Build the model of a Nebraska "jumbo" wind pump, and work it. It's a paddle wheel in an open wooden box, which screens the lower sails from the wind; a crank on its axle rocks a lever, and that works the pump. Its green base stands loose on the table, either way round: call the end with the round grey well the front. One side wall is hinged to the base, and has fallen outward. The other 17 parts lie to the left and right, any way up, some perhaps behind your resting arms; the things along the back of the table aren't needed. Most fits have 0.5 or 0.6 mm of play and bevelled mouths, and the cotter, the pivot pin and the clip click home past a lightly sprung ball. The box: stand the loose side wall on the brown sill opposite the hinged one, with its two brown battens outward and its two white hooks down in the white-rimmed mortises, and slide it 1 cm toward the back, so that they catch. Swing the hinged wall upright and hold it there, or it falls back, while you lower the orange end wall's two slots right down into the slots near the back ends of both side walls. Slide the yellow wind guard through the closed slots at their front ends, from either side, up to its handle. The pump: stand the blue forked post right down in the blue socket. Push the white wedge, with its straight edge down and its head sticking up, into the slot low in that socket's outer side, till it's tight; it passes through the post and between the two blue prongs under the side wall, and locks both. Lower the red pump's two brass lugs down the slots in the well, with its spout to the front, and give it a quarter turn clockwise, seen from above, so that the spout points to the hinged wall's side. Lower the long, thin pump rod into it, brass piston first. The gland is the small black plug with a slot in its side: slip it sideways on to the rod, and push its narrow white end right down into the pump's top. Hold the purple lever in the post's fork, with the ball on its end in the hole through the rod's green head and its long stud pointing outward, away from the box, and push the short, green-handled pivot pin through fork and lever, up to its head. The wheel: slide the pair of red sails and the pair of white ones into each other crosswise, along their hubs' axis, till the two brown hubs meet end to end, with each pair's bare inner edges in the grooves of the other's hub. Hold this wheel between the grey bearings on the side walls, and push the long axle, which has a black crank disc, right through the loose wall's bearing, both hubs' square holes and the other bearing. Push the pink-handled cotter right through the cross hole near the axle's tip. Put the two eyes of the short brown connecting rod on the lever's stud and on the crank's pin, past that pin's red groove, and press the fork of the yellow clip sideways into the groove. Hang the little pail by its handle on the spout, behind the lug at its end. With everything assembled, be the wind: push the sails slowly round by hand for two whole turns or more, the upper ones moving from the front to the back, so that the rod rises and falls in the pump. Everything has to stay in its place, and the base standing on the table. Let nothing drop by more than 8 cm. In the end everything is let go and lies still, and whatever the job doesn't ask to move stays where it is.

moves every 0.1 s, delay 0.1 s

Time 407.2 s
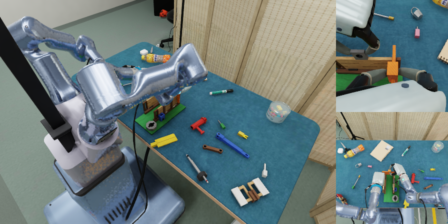C548 R501662449441565548566505575017e512578366 L478667444511599489569501573030e402607449

R500510499
R500511498
R500513496
R500500500500500500490 L501500498
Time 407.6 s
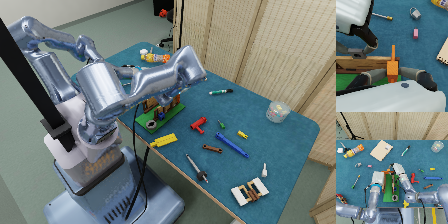C548 R501663450441564549566503575017e512580366 L478667444511599489568501573030e402607449

L501500498
R501498501
R501498501
R501498501
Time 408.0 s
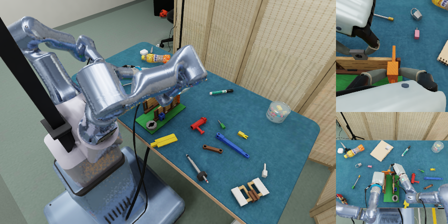C548 R500663450441565549566504575017e512579366 L478667444511599489568501573030e402607449

R501498501
R501498501
R502501500500500501490
R503504499
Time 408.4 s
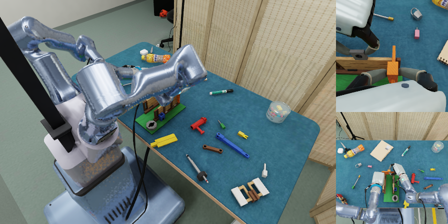C548 R500663450441564548566504575017e513579365 L478667444511599489568501573030e402607449

R504506498500500503490
R505507497500500503490
R503507497499500500490
R501507496499501497490
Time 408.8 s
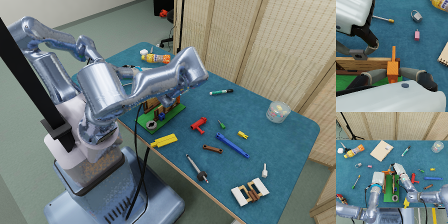C548 R501663450439562549565504576017e513580365 L478667444511599489568501573030e402607449

R500506496499501496490
R499506496499501496490
R499506497497500497490
R499506499495500498490
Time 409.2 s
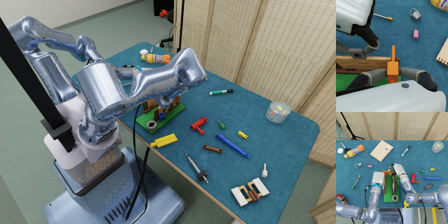C548 R501663450443565550566501575017e512580366 L478667444511599489568501573030e402607449

R499505499494500499490
R499504500495500500490
R500503500497500502490
R502503499498500503490
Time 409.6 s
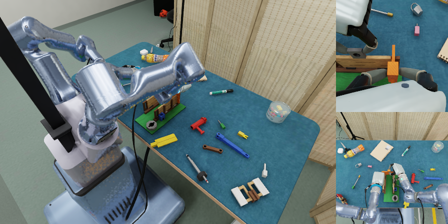C548 R501664451443568546566505575017e511578368 L478667444511599489568501573030e402607449

R502503499498500504490
R503503499499501505490
R502503498501501502490
R501503496503500499490
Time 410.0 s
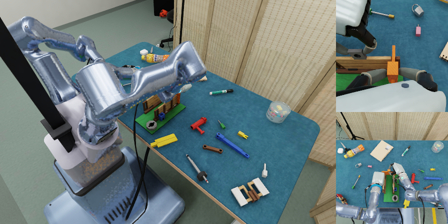C548 R501664451440565546566507575017e512578366 L478667444511599489568501573030e402607449

R501503496
R501502497
R501502498
R501502498
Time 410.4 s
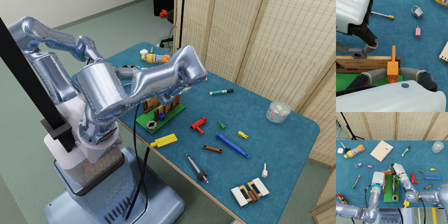C548 R501664450440565547566506575017e512579366 L478667444511599489569501573030e402607449

R501502498
R501502498
R501502498
R501502499
R501502499
R501502499
R501502499
R501502499
R501502499
R501502499
R501502499
R501502499
R501505499
R501508499
R501508499
R500507499
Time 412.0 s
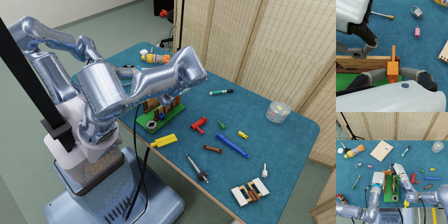C548 R501664450441565548566505575017e512580366 L478667444511599489568501573030e402607449

R500507498
R501506498
R501506498
R500506498
R500506498
R500506498
R500506498
R500506498
R501506498
R501506498
R500506498
R500506498
R501503499
R501500500500500500490
R501500500500500500517
R501500500500500500517
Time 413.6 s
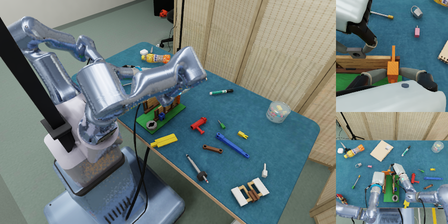C548 R501665450441565547566505575020e512580366 L478667444511599489568501573030e402607449

R501500500500501500514
R499498503501500500505
R498497503
R499497503
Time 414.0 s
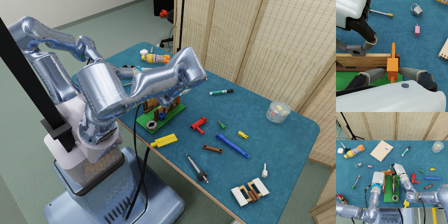C548 R501665450441565548566505575024e512580365 L478667444511599489568501573030e402607449

R500498502
R504494498
R509490493
R512488491
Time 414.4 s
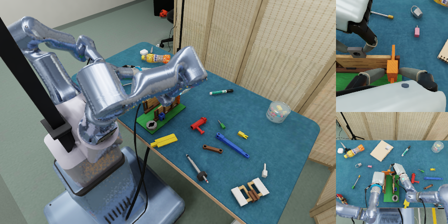C548 R502663450441565548566505575024e513579365 L478667444511599489568501573030e402607449

R513489490
R508493493
R503498497
hold
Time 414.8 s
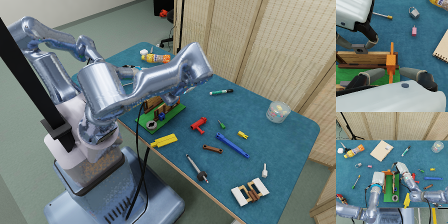C548 R506660447441565548566504575024e516575362 L478667444511599489568501573030e402607449

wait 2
L500500500500500500521
L500500500500500500521
L500500500500500500517
L501499502501499500505
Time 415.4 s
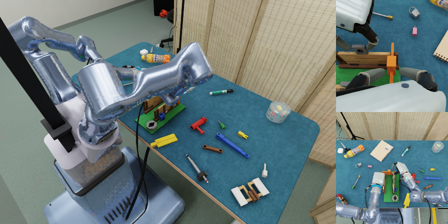C548 R505660447441565548566505575024e516575362 L478667443510599488569502573040e402607449

L501499503
L502498502
L502498501
L500491502
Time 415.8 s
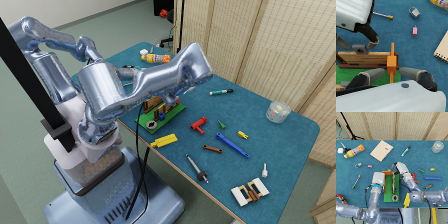C548 R505660447441565548566505575024e516575362 L478667444510599489568501573040e402606450

L498485503
L498481503
L497481503
L499488502
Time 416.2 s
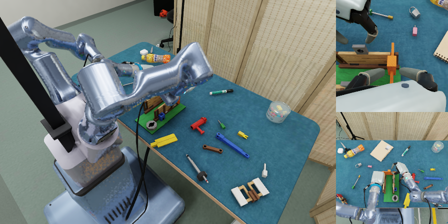C548 R505660447441565548566505575024e516575362 L477660445511599489568501573040e402605451

L499496501
hold
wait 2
R510499488500500498500
R519499476500500496500
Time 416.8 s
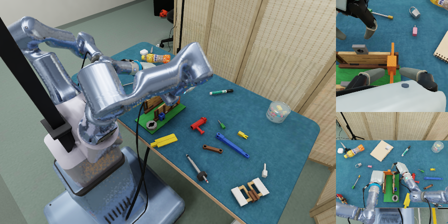C548 R505660446441565547565504576024e517575360 L477659445511599489568501573040e402604451

R526498472501501495500
R525497473502500495500
R524497472502500495500
R525497471501500495500
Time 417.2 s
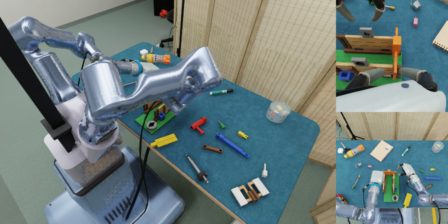C548 R515659434445568548565499576024e521574352 L477659445510599489568501573040e402604451

R524497471501500495500
R525496471501500494500
R524497471501500494500
R523496471502499494500
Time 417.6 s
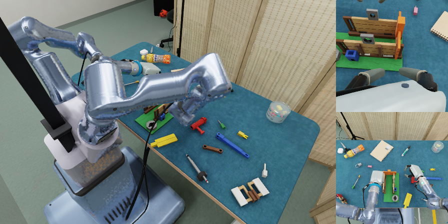C548 R524658423450572549564493576024e524573343 L477659445510599489568501573040e402604451

R523496469502499494500
R524497470501500493500
R524496470501500493500
R522496470502499493500
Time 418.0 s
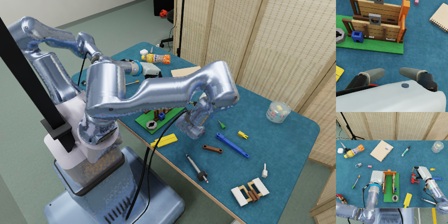C548 R533657409455575549562486577024e526572333 L477659445510599489568501573040e402604451

R523496469502500492500
R521496469502500491500
R521495468502499491500
R520495468502499491500
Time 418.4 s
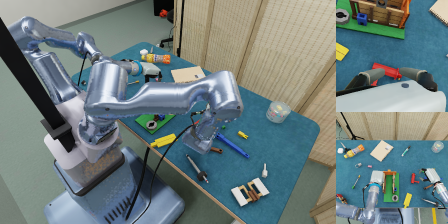C548 R540656399462577551560478577025e527573326 L477659445510599489568501573040e402604451

R518495468502499490500
R513495471502499490500
R511495475502499491500
R508496480502499493500
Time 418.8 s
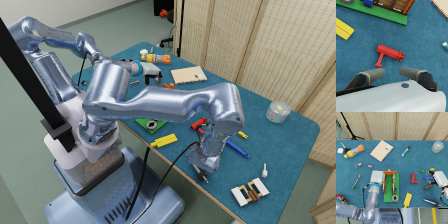C548 R545654387472581552555469578025e526575319 L477659445510599489568501573040e402604451

R505498489501500496500
R501498491501500496500
R500496491502499494500
R500497489501499494500
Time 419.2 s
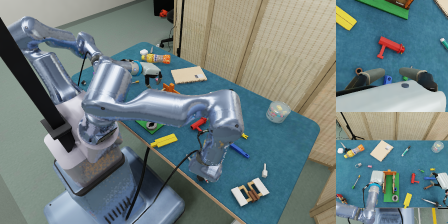C548 R546653382478582553552463577025e525576316 L477659445510599489568501573040e402604451

R500498491501499495500
R500497493501499496500
R500498493501500496500
R501497493501500496500
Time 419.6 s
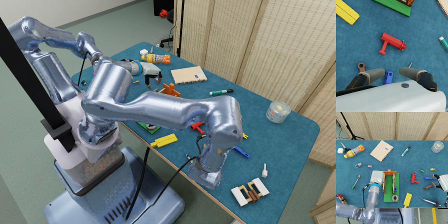C548 R546652379482582554549460577025e525578314 L477659445510599489568501573040e402604451

R500498494501499496500
R500499497
hold
hold
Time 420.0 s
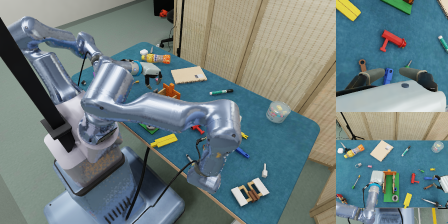C548 R546652378484582554547458578025e524579313 L477659445510599489568501573040e402604451

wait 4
L510494500503505494500
L520487500506510488500
L522484496507514487500
L520485492507514488500
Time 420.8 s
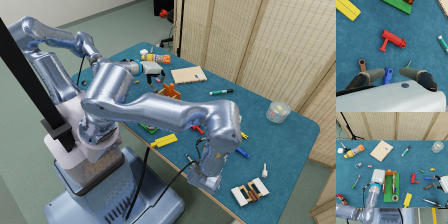C548 R546652378484582554547458578025e524579312 L485654443524597494577485562040e399603453

L519486485506515489500
L518488481506516489500
L516489477506517490496
L514491474506517491500
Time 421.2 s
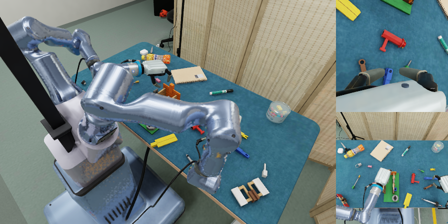C548 R546652378484582554547458578025e524579312 L491650436536593495585470544040e396602454

L512492470506517492500
L509494468505518494500
L505497480503511497500
L503498480504511497500
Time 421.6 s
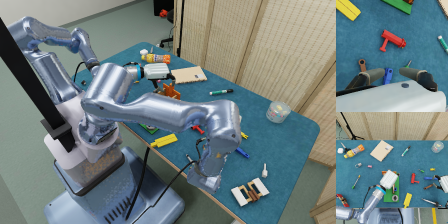C548 R546652378484582554547458578025e524579312 L495647425543590492589460523040e396600455

L504499471504515496500
L503500475503512497500
L501501477504512498500
L500502469504515497500
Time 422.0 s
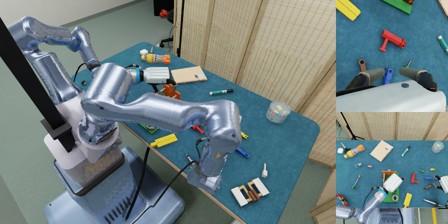C548 R546652378484582554547458578025e524579312 L496646415545588488589455506040e397599456

L499502474504512498500
L498505476504512499496
L496507469504516499500
L496506475504513500500
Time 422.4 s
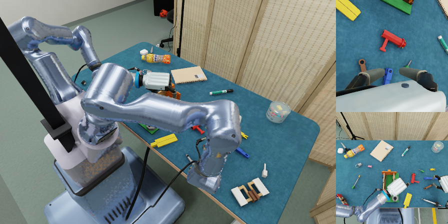C548 R546652378484582554547458578025e524579312 L495649402544588483587454484037e399598456

L495508478505512500500
L493510472505515500500
L494510477505512501500
L493510479506512501500
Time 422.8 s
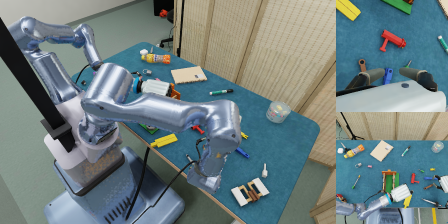C548 R546652378484582554547458578025e524579312 L492652393540590481583456466037e404595455

L491514474506516502500
L492512480505512502500
L492513484506512502500
L488518479507516503500
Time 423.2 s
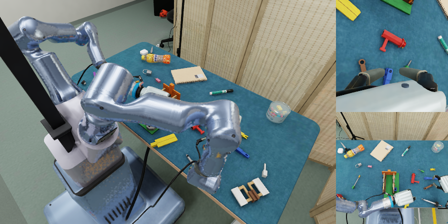C548 R546652378484582554547458578025e524579312 L489656385534592480578460451037e409593454

L485524478511518504500
L486524480511518504500
L486525484511517505500
L488525488512516505500
